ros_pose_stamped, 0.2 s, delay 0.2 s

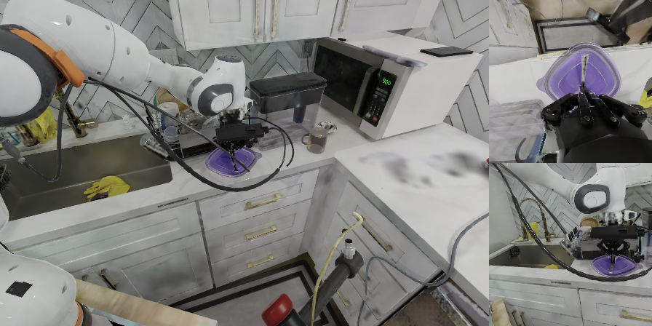R 588 -213 71, 9 5 -100, -45 89 0, 6. Camera -42 -430 588, 74 20 -64, 26 -97 -1
pose: {position: {x: 0.5884, y: -0.2126, z: 0.0715}, orientation: {x: -0.233, y: 0.971, z: 0.012, w: 0.048}}
gripper: {position: 0.0056}

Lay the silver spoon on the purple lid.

pose: {position: {x: 0.5874, y: -0.2129, z: 0.0735}, orientation: {x: -0.233, y: 0.971, z: 0.013, w: 0.048}}
gripper: {position: 0.0036}
